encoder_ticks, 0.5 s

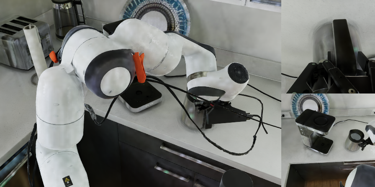R joints -66 9 4 -121 42 135 -96, 501 352 125, -4 48 -87, -100 -7 1, 56. Camera 193 -501 909, 4 78 -63, 100 -5 0
1295,2156,2090,667,2521,3588,951,56

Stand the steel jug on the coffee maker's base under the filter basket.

1295,2174,2090,683,2526,3589,937,56
